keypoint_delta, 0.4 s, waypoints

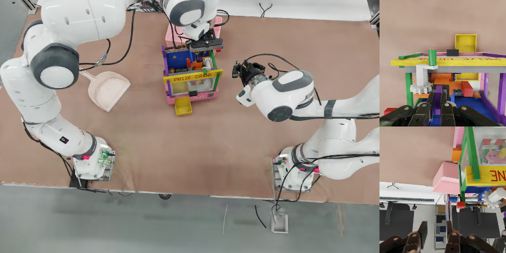R 226 732 537, -15 47 87, -98 1 -18, 30. L 50 748 594, 1 100 0, -98 1 -18, 9. Camera 1090, 1 95 32, 100 -1 0

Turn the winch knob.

R431513468500507495508506498 L500500500508500502491500499
